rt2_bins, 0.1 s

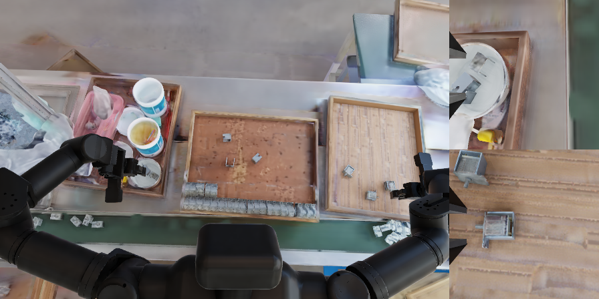R 341 -635 47, 4 20 -98, 2 -98 -20, 28. L 365 354 119, 10 -20 -98, -1 98 -20, 38. Camera 47 19 1227, 36 2 -93, 5 -100 0

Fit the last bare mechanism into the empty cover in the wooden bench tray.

0 124 134 144 128 129 128 188 128 128 128 128 128 128 164
